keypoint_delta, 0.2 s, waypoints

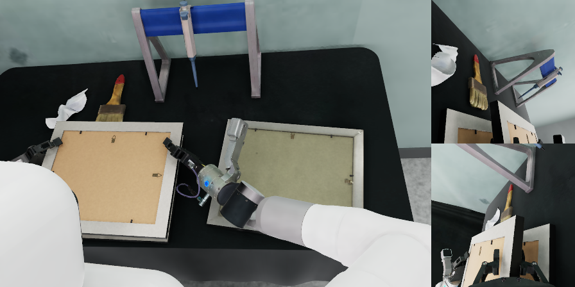R -216 789 475, -65 20 73, 41 91 12, 27. L -522 782 498, 75 20 63, 39 -90 -18, 26. Camera 875, -12 85 51, 99 14 0

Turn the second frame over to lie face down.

R475513506522538511501488502 L491519510486535507505488496
